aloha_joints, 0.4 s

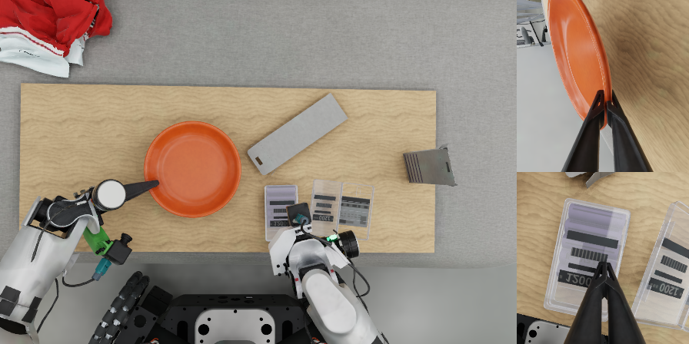R joints -1 -17 33 -14 11 -21 51, 219 -87 35, 55 15 -82, 27 -96 0, 0. L joints -24 44 -36 10 68 -5 -45, 257 143 72, 31 -77 -56, -23 51 -83, 4. Camera 287 7 830, 0 -4 -100, 4 -100 4
[-0.416, 0.771, -0.625, 0.172, 1.185, -0.092, -0.792, 0.11, -0.022, -0.303, 0.579, -0.251, 0.193, -0.374, 0.898, 0.00]

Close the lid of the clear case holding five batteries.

[-0.416, 0.771, -0.625, 0.172, 1.185, -0.092, -0.792, 0.00, -0.023, -0.302, 0.578, -0.235, 0.199, -0.367, 0.881, 0.00]
